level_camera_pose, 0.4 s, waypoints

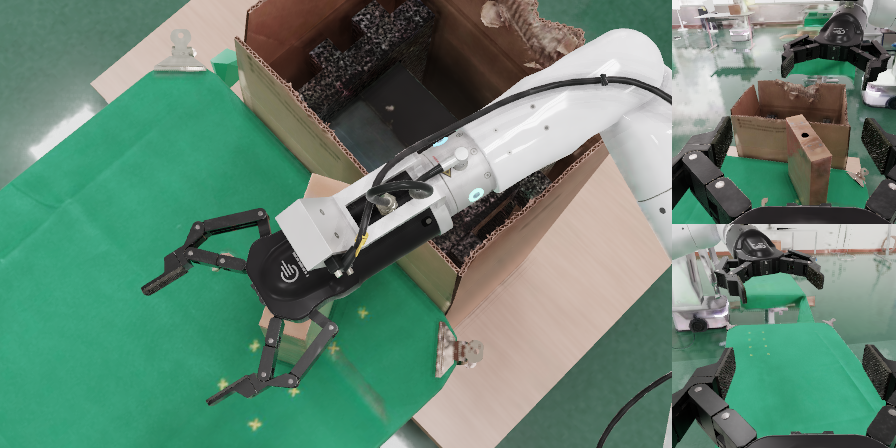R -132 754 112, -85 10 -52, -52 -3 85, 99. L -222 742 47, 59 13 80, 80 5 -60, 99. Camera 1228, 0 96 28, 100 0 0
R467689278415510448448497585099 L444686262559513580580505440099

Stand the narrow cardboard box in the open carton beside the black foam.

R470693283420525446442492581099
